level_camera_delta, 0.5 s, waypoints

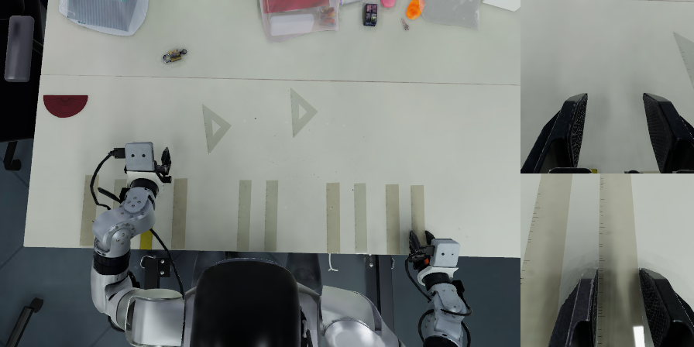R 375 847 -22, 2 62 79, 100 0 -3, 30. L -207 789 154, 0 63 77, 100 0 0, 41. Camera 857, 2 99 14, 100 -2 0

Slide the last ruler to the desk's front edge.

R502490500497501501515 L500500500500500500501
